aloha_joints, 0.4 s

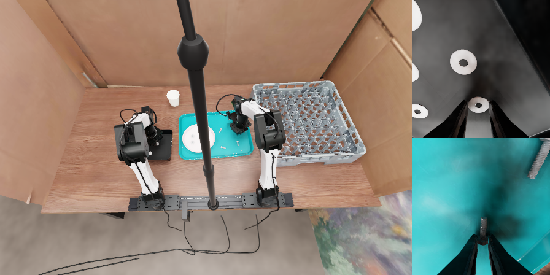R joints 12 121 85 -57 -1 -18, 376 -169 21, -2 0 -100, 50 -86 -1, 10. L joints 8 110 67 -48 1 -43, 326 296 18, 0 -2 -100, 79 -62 2, 20. Camera -187 10 989, 49 0 -87, -2 -100 -2
[0.133, 1.914, 1.174, -0.834, 0.012, -0.756, 0.23, 0.215, 2.108, 1.478, -1.003, -0.011, -0.315, 0.11]

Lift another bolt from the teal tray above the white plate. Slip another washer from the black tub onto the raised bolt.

[0.131, 1.880, 1.234, -0.913, 0.011, -0.759, 0.11, 0.221, 2.049, 1.482, -1.037, -0.035, -0.319, 0.00]
